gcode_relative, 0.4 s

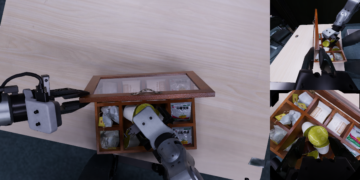R 225 11 49, 34 42 -84, 78 -62 1, 63. L 244 152 221, 34 -82 -46, -94 -25 -25, 11. Camera 279 60 738, 1 0 -100, 25 -97 0

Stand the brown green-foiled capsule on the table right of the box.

T1 G91 G1 X0.2 Y0.2 Z0.0 A0.0 B0.0 C0.0 S66.0
T2 G91 G1 X0.0 Y0.0 Z0.0 A0.0 B0.0 C0.0 S5.1
